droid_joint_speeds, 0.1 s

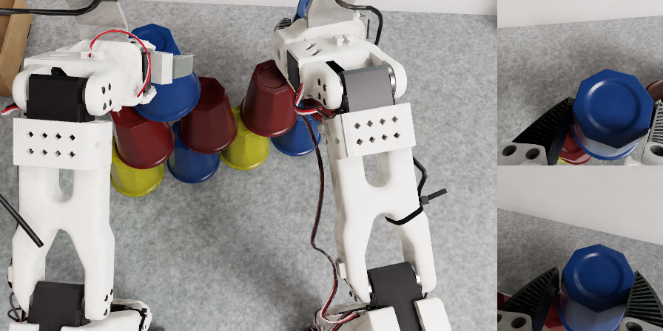R joints -16 -3 -23 61 -87, 291 -63 225, 81 18 -56, 21 -98 0, 53. L joints -2 -13 -20 76 -87, 254 90 219, 72 -5 -70, -7 -100 1, 55. Camera -7 -4 559, 41 -1 -91, 1 -100 2

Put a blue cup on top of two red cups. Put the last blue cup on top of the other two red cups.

[0.05, 0.08, -0.15, 0.09, -0.02, 0.89, -0.03, 0.07, -0.11, 0.07, 0.01, 0.85]
